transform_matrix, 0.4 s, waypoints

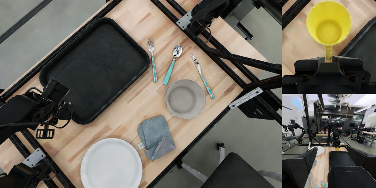R 2 -241 379, 0 100 -4, 100 0 5, 80. L 134 255 84, 24 25 -94, 68 -73 -2, 12. Camera -116 -11 701, 10 -7 -99, -68 -73 -1
right matrix: -0.047 0.999 -0.001 0.002 0.042 0.003 0.999 -0.241 0.998 0.047 -0.042 0.379; gripper: 0.080
left matrix: 0.690 0.682 0.241 0.134 0.636 -0.731 0.248 0.255 0.345 -0.018 -0.938 0.084; gripper: 0.012

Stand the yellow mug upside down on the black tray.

right matrix: -0.047 0.999 -0.001 0.002 0.043 0.003 0.999 -0.241 0.998 0.047 -0.043 0.379
left matrix: 0.754 0.600 0.268 0.133 0.559 -0.800 0.219 0.260 0.345 -0.015 -0.938 0.079; gripper: 0.022
